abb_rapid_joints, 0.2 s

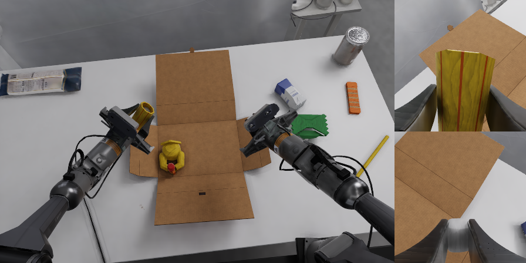R joints 39 73 -38 -27 8 12, 337 -164 190, 77 28 -57, 48 -85 23, 17. L joints -14 88 -41 41 -31 -8, 398 121 183, 78 -54 -32, -63 -68 -39, 41. Camera -2 3 875, 43 -3 -90, -12 -99 -3
T_ROB_R: MoveAbsJ [39.1,72.8,-38.0,-26.6,7.9,12.0], vmax, fine, tool0;
T_ROB_R: g_MoveTo 17.0;
T_ROB_L: MoveAbsJ [-13.7,88.0,-41.3,41.3,-30.7,-7.8], vmax, fine, tool0;
T_ROB_L: g_MoveTo 41.0;

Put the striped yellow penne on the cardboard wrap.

T_ROB_R: MoveAbsJ [40.9,74.3,-40.6,-26.9,-0.9,13.6], vmax, fine, tool0;
T_ROB_R: g_MoveTo 16.2;
T_ROB_L: MoveAbsJ [-15.0,90.5,-43.6,45.3,-37.1,-15.5], vmax, fine, tool0;
T_ROB_L: g_MoveTo 0.0;
